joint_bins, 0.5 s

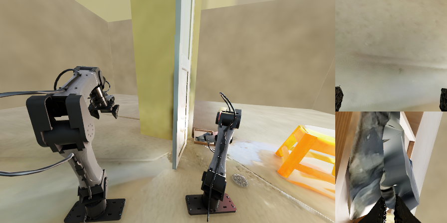R joints -38 118 60 25 -41 -116, 458 -447 62, 90 12 -43, 42 11 90, 10. L joints 13 76 98 -85 5 9, 266 279 309, 47 2 -88, 4 -100 0, 94. Camera -307 -8 511, 96 -8 -28, -7 -100 4

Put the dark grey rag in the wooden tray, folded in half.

127 128 129 126 126 127 0 128 128 128 128 128 128 255
